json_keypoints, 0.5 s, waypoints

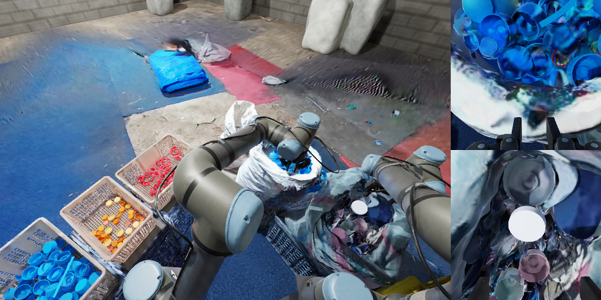R 378 -615 801, 0 0 -100, -43 -90 0, 87. L 492 -234 846, 5 -6 -100, -22 -98 5, 28. Camera -91 61 1606, 67 3 -74, 5 -100 1
{"right": {"points": [378.3, -615.8, 920.5, 400.9, -567.0, 800.5, 354.8, -664.0, 800.5]}, "left": {"points": [486.2, -226.8, 966.0, 486.9, -257.5, 847.6, 497.2, -211.0, 845.2]}}

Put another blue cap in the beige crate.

{"right": {"points": [378.3, -615.8, 920.4, 400.9, -566.9, 800.5, 354.7, -664.1, 800.4]}, "left": {"points": [496.5, -291.3, 965.6, 496.6, -321.0, 846.9, 509.6, -274.9, 845.1]}}
